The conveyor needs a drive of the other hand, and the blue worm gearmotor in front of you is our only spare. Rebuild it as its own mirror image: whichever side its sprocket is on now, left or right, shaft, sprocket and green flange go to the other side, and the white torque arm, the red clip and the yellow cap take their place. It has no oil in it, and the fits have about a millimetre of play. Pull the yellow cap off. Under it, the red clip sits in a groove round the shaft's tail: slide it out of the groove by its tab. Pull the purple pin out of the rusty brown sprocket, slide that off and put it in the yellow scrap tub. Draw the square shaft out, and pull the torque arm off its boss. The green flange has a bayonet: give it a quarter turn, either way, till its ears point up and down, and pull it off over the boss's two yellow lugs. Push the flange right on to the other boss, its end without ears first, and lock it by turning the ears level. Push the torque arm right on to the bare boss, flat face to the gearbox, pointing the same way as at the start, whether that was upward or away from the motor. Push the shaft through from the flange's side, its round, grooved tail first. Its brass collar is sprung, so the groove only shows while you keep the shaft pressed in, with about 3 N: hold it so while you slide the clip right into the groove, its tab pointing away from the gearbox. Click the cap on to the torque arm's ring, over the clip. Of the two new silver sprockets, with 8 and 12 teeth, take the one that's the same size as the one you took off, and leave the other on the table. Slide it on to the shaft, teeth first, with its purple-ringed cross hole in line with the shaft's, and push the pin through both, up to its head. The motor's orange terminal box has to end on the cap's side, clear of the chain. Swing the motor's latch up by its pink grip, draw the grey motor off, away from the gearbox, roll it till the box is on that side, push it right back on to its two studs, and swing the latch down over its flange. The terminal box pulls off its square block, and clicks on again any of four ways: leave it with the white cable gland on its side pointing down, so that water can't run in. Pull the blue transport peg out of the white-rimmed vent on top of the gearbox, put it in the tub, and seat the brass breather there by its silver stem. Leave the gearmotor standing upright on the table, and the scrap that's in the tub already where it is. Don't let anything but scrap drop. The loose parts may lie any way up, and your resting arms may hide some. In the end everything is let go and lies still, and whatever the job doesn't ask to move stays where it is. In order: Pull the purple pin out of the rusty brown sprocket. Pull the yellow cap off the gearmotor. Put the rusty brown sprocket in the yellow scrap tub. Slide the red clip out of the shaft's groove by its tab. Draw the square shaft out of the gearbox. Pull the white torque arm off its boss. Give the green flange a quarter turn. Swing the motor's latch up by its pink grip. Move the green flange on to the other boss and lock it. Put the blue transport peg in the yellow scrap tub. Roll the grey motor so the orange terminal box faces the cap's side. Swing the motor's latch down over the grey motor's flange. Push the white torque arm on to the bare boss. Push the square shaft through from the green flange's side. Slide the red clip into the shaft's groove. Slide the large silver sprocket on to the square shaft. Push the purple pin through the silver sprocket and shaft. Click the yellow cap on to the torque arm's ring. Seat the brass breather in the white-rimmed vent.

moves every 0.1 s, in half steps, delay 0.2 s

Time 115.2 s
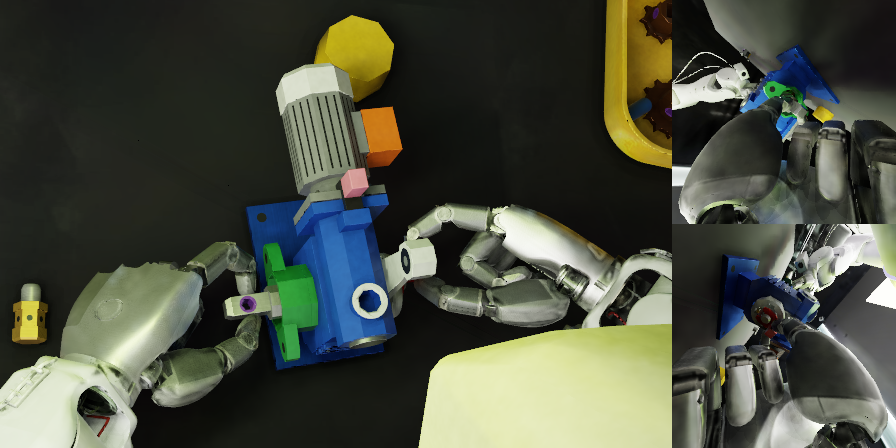C568 R566704305410537475515472405010e662632258 L532706296577561519477499597020e442655211

hold
hold
R500500500500500500521 L500500500500500500540
R500500500500500500521 L500500500500500500540
R500500500500500500513 L500500500500500500525
L500500500500500500510
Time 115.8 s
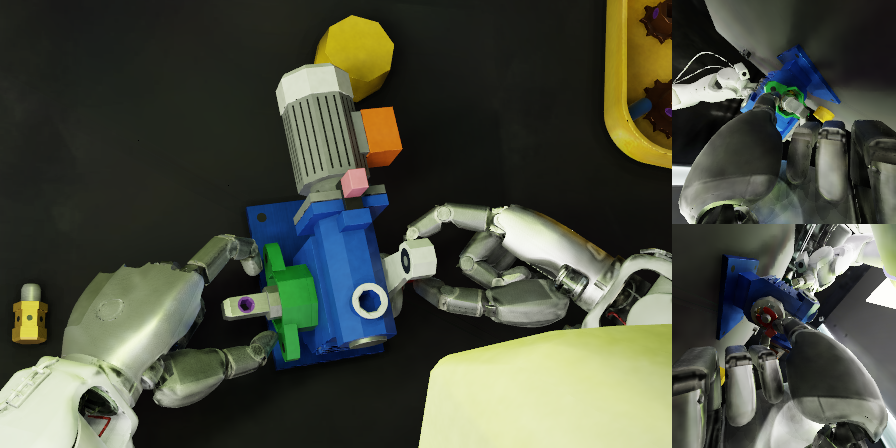C568 R566704305410537475515472405018e662632258 L532706296577561519477499597056e442655211

L500500500500500500505
hold
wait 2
R518492503 L482496495
R536486508 L464494492
R541484511 L450494499500500504500
